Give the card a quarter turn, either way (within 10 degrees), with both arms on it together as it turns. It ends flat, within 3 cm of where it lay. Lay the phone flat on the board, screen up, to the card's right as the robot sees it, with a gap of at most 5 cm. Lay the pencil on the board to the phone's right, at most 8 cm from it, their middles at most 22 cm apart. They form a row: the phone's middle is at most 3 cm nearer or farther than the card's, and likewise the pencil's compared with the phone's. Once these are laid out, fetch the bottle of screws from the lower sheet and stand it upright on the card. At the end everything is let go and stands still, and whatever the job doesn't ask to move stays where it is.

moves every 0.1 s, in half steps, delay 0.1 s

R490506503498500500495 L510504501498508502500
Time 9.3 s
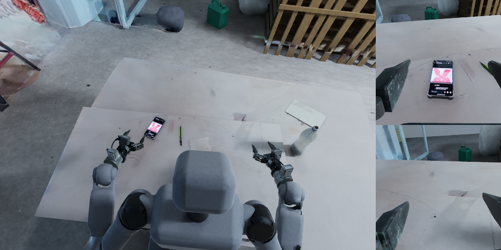C557 R599751384475524594596497526089e602767232 L438755406536528589592506461088e411765251

R483510508494500501495 L520508502497516506500
R475512511494498501491e540474499 L527514503497526510489e428446519
R473508511494498501494e552464498 L535518504495534513489e413432529
R469522510490498501489 L534530502492536515484
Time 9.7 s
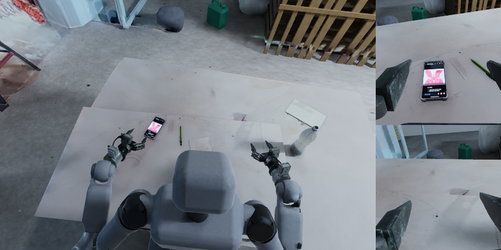C557 R597753386475527593597499526082e605766233 L444756406547531582585510448083e403760254

R463522513490498501492 L534526502494534513489
R460520515490498501487e549478520 L535522504495534513487
R456518517490496501490e561470525 L535522506496534515491e437438562
R454526516488496501486 L533522506496534515488e440434568
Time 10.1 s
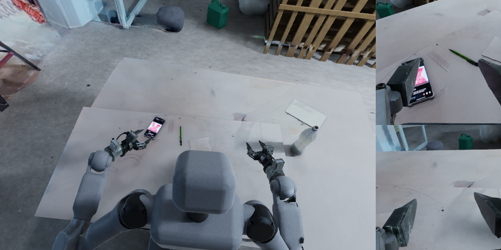C557 R591757389475533591597502526069e613762236 L453761406564539566567515427067e389749264

R456526515488498501490 L537524504496536515492
R456522517490496501488e555476542 L535524506498534514489
R456522517488496501492e564466545 L535524506497534512492
R458528517488498501488 L537526504497536512489
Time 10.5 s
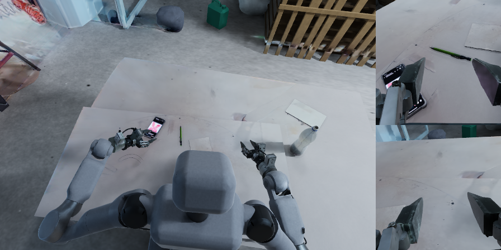C557 R582763393474541587596506526053e623759244 L463766406575548545541520411053e378733282

R458528517490498501491 L533528504500534514493
R458528517488496501490e547476557 L527528503500530514491
R475516509492496501493e547462539 L514522502499520510494
R479516511494498499500 L523518505501524510500e522588548
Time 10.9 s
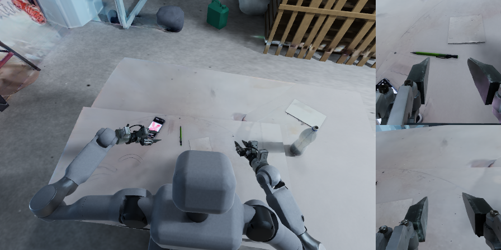C557 R575767396472547584596509527042e631756254 L469771405579555528519523404043e375723298

R471528514490500501494 L537516508503530512494e536610564
R460528517488498501495e530486563 L544512513503534510495
R462526519490498501492e534478566 L542512513503534512492
R466528518490498499495 L540518513505534511494
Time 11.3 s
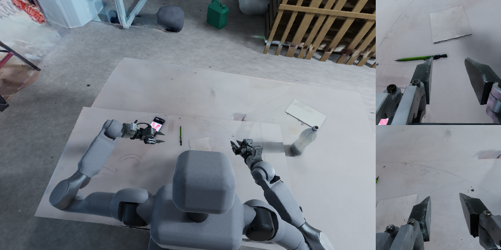C557 R569772399472553580596512526035e636754264 L477776404578562510493524403037e382739311

R464532516490498501494 L541520509505536511493
R462528519490498503500e507504560 L539522509505534511500
R462530519488500503494e509496561 L539522509505534511495e534496579
R468528518490498499495 L539524507505534511500e529482577
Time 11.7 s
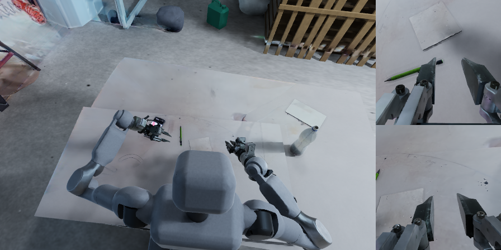C557 R563778402470558576595515525030e637756274 L484780405573568495469526409030e389745325

R462528517490498501495 L537526506507536511495
R464530518490500503500 L539528505507536511500
R464530518490498503500e494504553 L537528508507534511500
R466532516490498501500e496500553 L539526507507534511500e533456571
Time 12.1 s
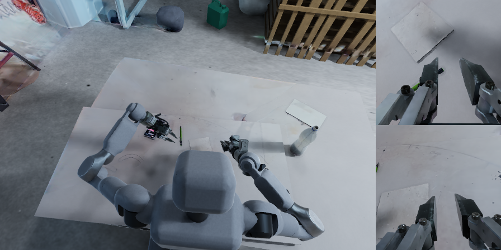C557 R556784405469563572595518525025e635759284 L492786404564574480444527422026e397744340

R470532518490500501500 L535528506507534511500e530444569
R466532516490500501500 L535530506510536513500
R466532516490498501500e492500547 L535534506510536513500
R466532516490498503500e498492549 L537532506509536511500
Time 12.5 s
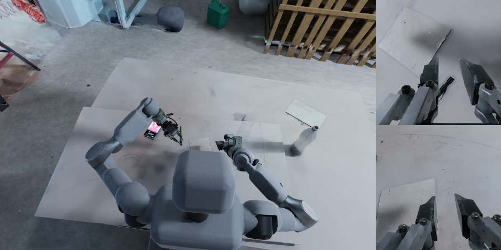C557 R549790408468567567595521524025e632761293 L500792405552580470424527441025e405736353

R476530517492500501500 L533532506509534511500
R477526513494500501500 L529528507509530509500
R483516506e506482530 L519520506507520505500
R490512503496500500500e518468530 L513516505507516505500
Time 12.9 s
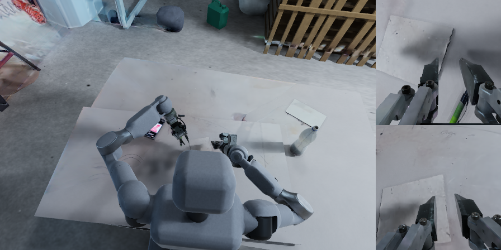C557 R544795411467570563594524523025e630761300 L507798405540585465411526462025e415730363

R497510504 L513516505507516505500e525464525
R497508506 L516514502505516505500e527458527
R497506504498500498500e513474523 L507512505505512505500
R496504502e517464526 L506510503502510504500
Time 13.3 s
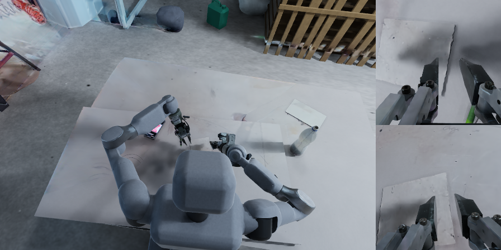C557 R542797412466571562594525523025e632757305 L510801405533588464407524474025e420724368

R501506506498500498500 L508510503502510504500e520472516
R497512504 L510510503504510503500e520462518
R493512505496500500500e507478523 L506508503504510503500
R492508503e511470525 L504506502502508502500
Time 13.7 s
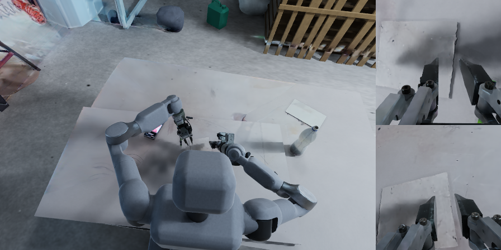C557 R541799412466572560594526522025e634753308 L512803405529589464405523481025e424720371

R500502504 L502504502e509480507
Le505480505
L496500502
hold
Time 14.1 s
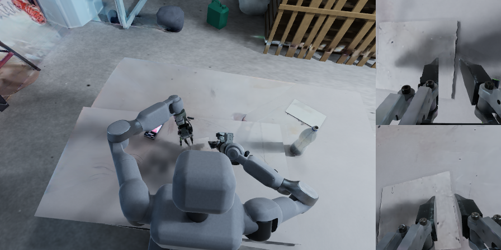C557 R541799413467573560594525522025e635750311 L512803406528589464404523483025e425717372

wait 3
R500512500 L502512500
R500522498 L502522498500498500500
R502520498 L500520496
R500518496500498500500e509478509 L500518496e505482505
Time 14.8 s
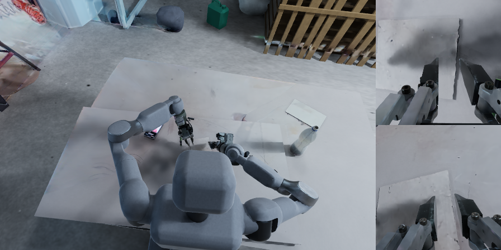C557 R541802413467573560594525522025e635750311 L513806406528589464404523482025e426717372

R498516498e511474511 L502516498e507478507
R504518500 L496516498
R502510500 L498508500
R502508500 L498508500
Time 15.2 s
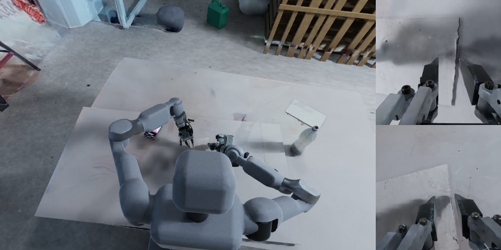C557 R541804413466572560594525523025e636747312 L513808405528589464404523482025e426716372

R500508500e505486507 L498510498
R500512500e505484509 L498512498e504490503
R502510500 L498512498e506488503
R502508500 L496508500
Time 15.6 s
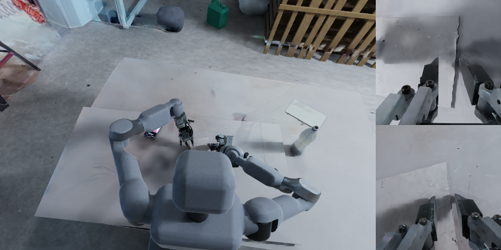C557 R540806413466572560594525523025e637746313 L513810405528589464404523482025e427715373

R502508500 L498506502
R502506500 L500504502
R502506498e502494504
R502506498
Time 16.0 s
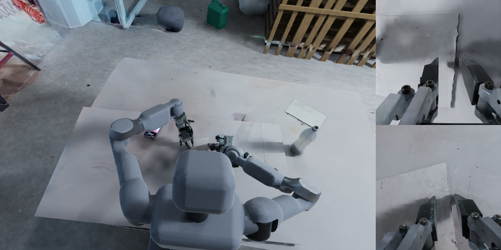C557 R540806413466572561594525523024e637746313 L513810405528589464404523482025e427715373

R502506496
R502506496
R502506498
R502506498
R502506498
R502504498
R502504498
R502504498
R502504498
R502504498
R502504498 L500502500
R502504498 L500506500
R502504498 L500504500
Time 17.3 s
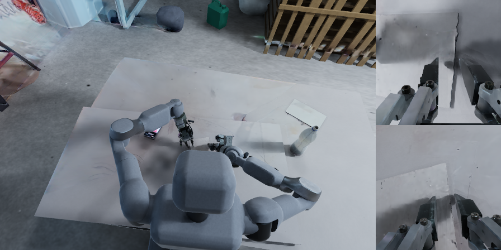C557 R541806413466572561594525523024e637745313 L513811405528589465404523482025e427715373

R500504498 L500504498
R500504498 L498504498
R502504498 L498504498
R502504498 L498504498
R500504498 L498504498
R500504498 L498504498
R502504498 L498504498
R502504498 L498504498
R500504498 L498504498
R500504498 L498504498
R502504498 L498504498
R502504498 L498504498
R496504497 L504502500
R491502495 L508502499
R487502495 L510502501
R485502494 L510502501
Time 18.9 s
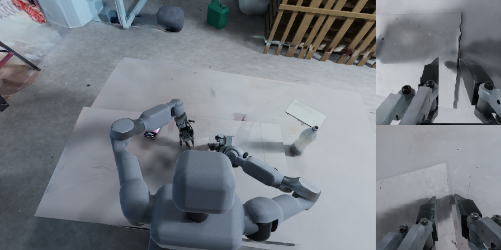C557 R540806413467572561594524523024e637745314 L514811406528589465404523482025e428715373

R483502494 L508502501
R485502492e499492512 L506502499
R485500492e501488512 L506500499
R485498492 L508498499
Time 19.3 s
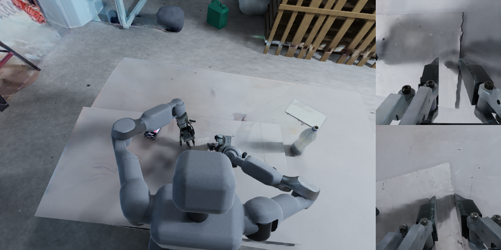C557 R540806414468572561595524522024e636745315 L515811406528589465404523482025e429715374

R485492492 L506492499
R485488492 L506488499e502482504
R485482492 L506484499e502480504
R485478496 L508478501
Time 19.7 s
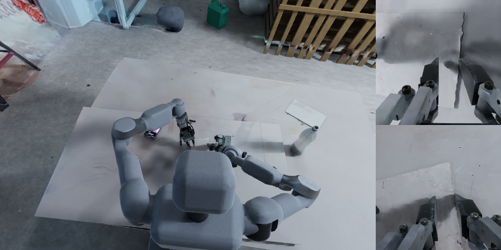C557 R540806413468573560595524522024e637744316 L515811406527589464404522482025e429714374

R489478505502488502500 L508482497500492498500
R487482512502480502500 L505488491500484498500
R488484516502476504500 L509490489500480498500
R490486515502476504500e512464513 L511492489502480498500
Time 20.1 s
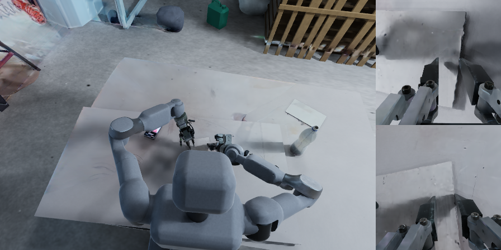C557 R539805413461574555591524533024e638740316 L514809405530590467406521472025e426712372

R492486517502476502500e510460517 L512490486502478496500
R488486516502472502500 L512490486500476496500
R486486518502472502500 L512490486500476498500
R488488518502472502500 L514490486502476498500
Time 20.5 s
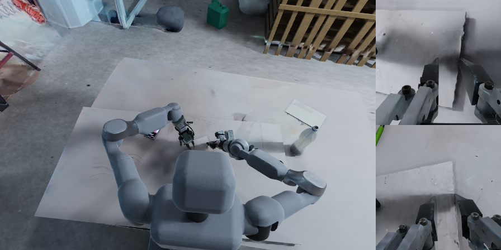C557 R538805414452573548585525547024e639735318 L516809403535590472412521458025e420712370

R484488518502470502500e498460532 L516488484502474498500
R482488518502468502500e495454541 L514490486502474498500
R482488518504466500500 L516490486502472496500e469512480
R480490517502466502500 L518490486500472496500e471514479
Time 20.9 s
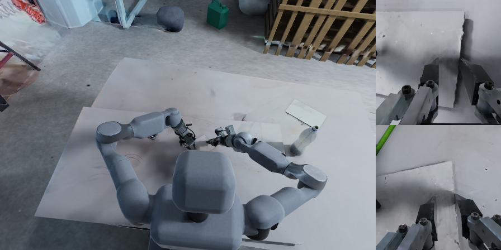C557 R537804417442573535571524566024e638728325 L518809400540590481423521439025e414712366

R478490515500466502500 L520490485500472498500
R480490517500466502500e476458553 L521490487502470498500
R476488515502464502500e471454558 L521490489502470496500
R479492513502462500500 L521490491502470496500
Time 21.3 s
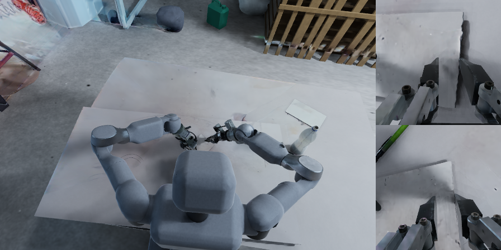C557 R535804419434573520552525581024e634724333 L521809398543590490439521424025e409714363

R477492511502464500500 L521490493502470498500
R475492509502466500500 L521490493502470498500
R473492507502464502500 L522490495502470498500e493524491
R473492507500464502500 L520490498502470498500e495524493
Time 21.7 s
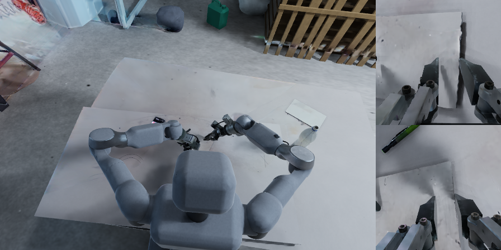C557 R532804421431573503530525592024e626719343 L524809397544590500457521412025e407717361

R476494505500466500500e444482553 L520490500502470498500
R476494505502466500500 L518490502502472498500
R478496501502466500500 L518490502502474498500
R478496501500468500500 L519490504502474498500
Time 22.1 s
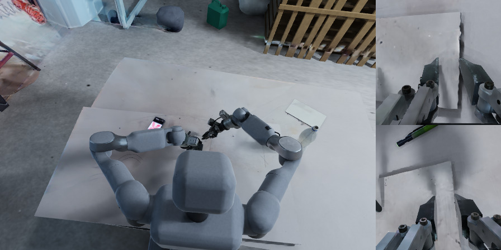C557 R530804421432573489511525596024e617718352 L527809396543590508474521406025e408720361

R480496498500470500500 L519490506502476498500e528424533
R480496500502472500500 L511492511504478502500e537408536
R482496500502474500500 L506494513504478503500
R484496498500474500500 L505494511504478503500
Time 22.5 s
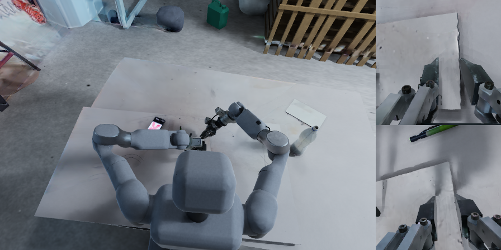C557 R527804421436572475490525596024e604718359 L531809396542589516494521402025e413710366

R485500496500474500500 L506496513504480502500e530462518
R487506495500476500500 L506500513504482502500
R489508495500486498500 L501502512502490500500
R495510495 L499502510
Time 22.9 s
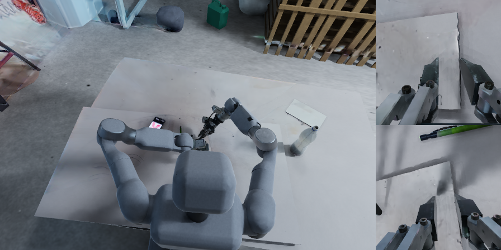C557 R525804421440572466477525594024e595720363 L532809397539589522505521402025e418705369

R498508496 L497504508e519460508
R498508498 L497506508e526450511
R494504501 L495500505
R495500505 L498498500
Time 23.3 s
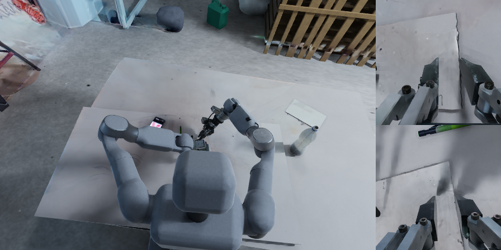C557 R525806421440573466477525594024e592721364 L532811397539589522506521402025e422699371

R493498511 L501496492e519466506
R494498515 L502496486e525456507
R493490511 L499488490
R495482507e495480505 L499482494
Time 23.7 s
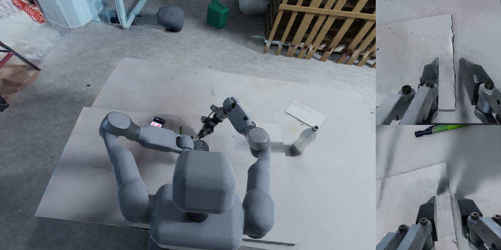C557 R525806423441573465476526594024e589722365 L533810396539589523506522403025e424694371

R495464505e506468503 L502464498e514448496
R498454504 L502452498e515432492
R494464503 L500466504
R496482500 L500488500
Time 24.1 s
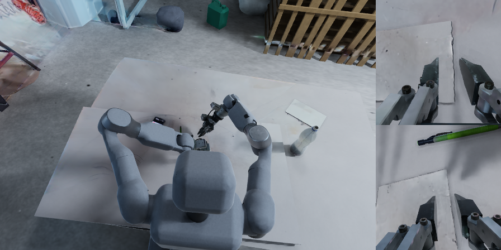C557 R525800424441573466477526594024e589718365 L533804396539589523506522403025e426686370

R496494497
R496494498
R494494499
R494494499
R494494501
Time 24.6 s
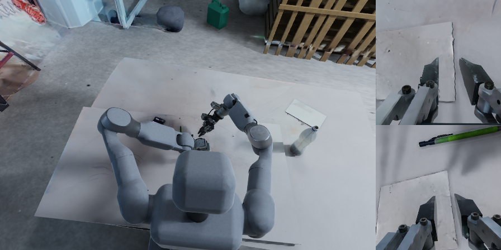C557 R525800424441573465476526594024e590717365 L533804395539589523506522403025e426685370

R496496500
hold
hold
hold
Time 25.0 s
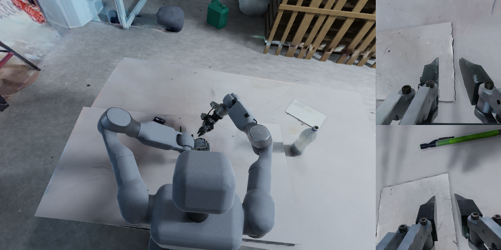C557 R524799424441573465476525594024e591715365 L533803395539589523506522403025e425685370

hold
R504474500 L481498512500494498504
R504448500502502502500 L464498522500486496500
R525444489504512503500 L448498533498482496515e469480480
R545454472506522503500 L448498533497482494514e471474477
R554468463506520503500 L450496534500484496510
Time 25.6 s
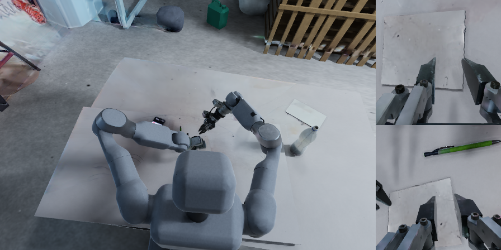C557 R529791423438573473484522596024e603710360 L525803400540588525517520403038e420684367

R550472460507520505500 L446500535499482494515
R551476458507524505500 L442498537499480492512
R553480459505522505500 L442500535497480494509e465494476
R552480460505522505500 L446498535497480494513e471492477
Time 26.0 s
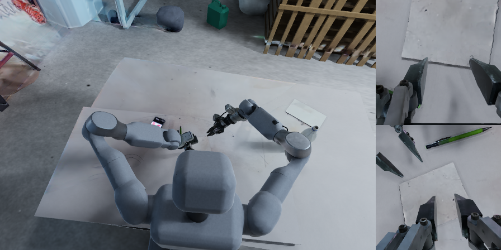C557 R540786416432572487500517599024e626705345 L514802407540587529530517406052e412683362

R553480459507524505500 L441498541499480494512
R552480461507522505500 L442500537500482496508
R552480461507524505500 L444500537499480494511
R554480461507526505500 L442498539499478492509
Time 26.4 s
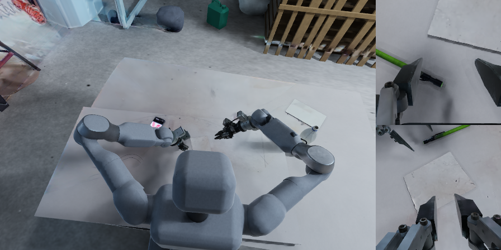C557 R550783409429571504516511598024e640704327 L504802414540585534543515411064e406683357

R552482461507524505500e550514399 L442500537499480494507
R552482461507522505500e544516396 L442502537499482494510
R553482459507524505500 L440502539499480494508
R552486463504524503500 L440502539499480494505
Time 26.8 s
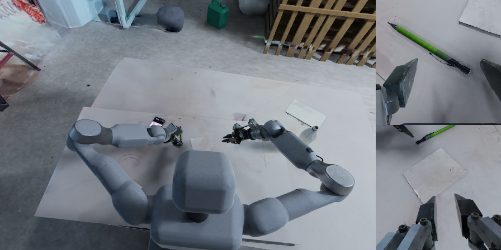C557 R560779403429568518531507595024e648705309 L494802420539584537553512416075e400685352

R552484461505524505500 L444502537501480494507e469522474
R556482461507526505500 L438504538501478494506
R554486463506524503500 L444506533499480494500
R552486461507524505500 L444504537499480494505
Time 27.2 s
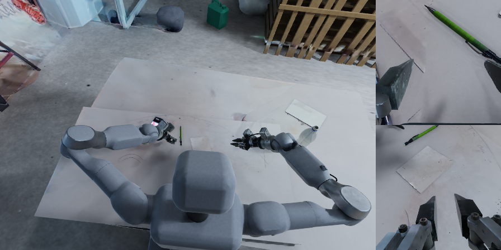C557 R571776397432565534547504588024e653705288 L483802427537582543565510425082e394688347

R556484461507526505500 L440504539499480492500
R554488461504524503500 L442506537501482494500e477526477
R552486461507524505500 L440508535501480494500e477528477
R556484461507526505500 L440508535501478492500
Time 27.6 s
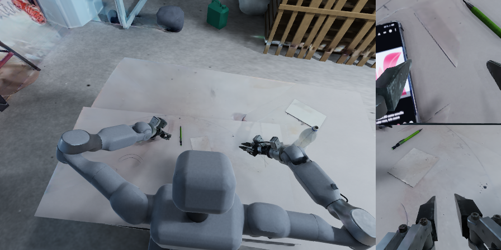C557 R582772390437561549562500579024e652705269 L472802434536580548575506434086e390691343

R554490461505526505500 L442506535501480494500
R546490466505522505500e477476426 L449506530500484496500
R541494469502520504500e479472440 L457506527500486496500
R539496473502516502500 L462504523502488496500e491518489
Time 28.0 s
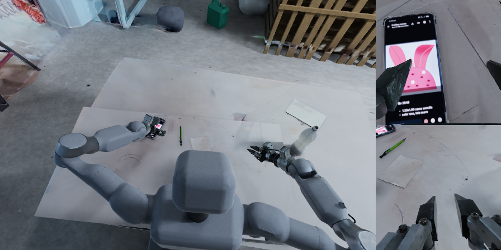C557 R593769384446556563575499566024e647703251 L461803441533579552583502444086e388694340

R528494479502514502500 L468506518502490498500e491518489
R524496483502512502500 L473506513500492498500
R516498484500508502500 L477504511500492498500
R515502488500508502500 L477504511500494498500
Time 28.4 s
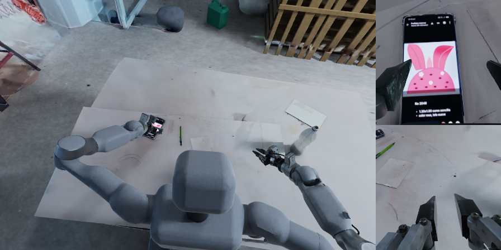C557 R598767381450554568580498560024e644700243 L457804444532578554586501449086e387696339

R513500490500506502500 L481504508500494500500
R511502489500506502500 L481502510
R511500489500506502500 L483504508500496498500
R511500489500506502500 L483504508500494498500
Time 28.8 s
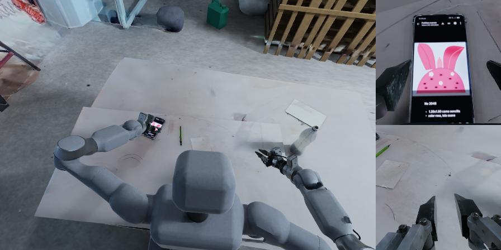C557 R600766379453553571583498556024e642700240 L454804446531577555587500451086e387697339

R507502493 L485504506
R503504496 L492502503
R500504498 L494502501
R500504498 L496502500
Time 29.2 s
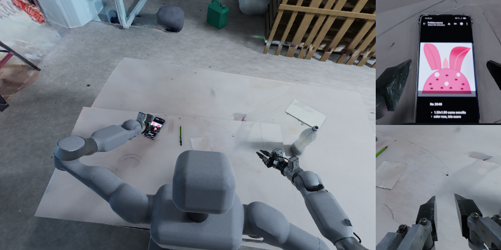C557 R601766378454552572584498555024e641700238 L453804447530577556588500453086e386697339

R500504498 L496502500
R500504498 L494502501
R500504498 L494502501
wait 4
L500514500
L500530500
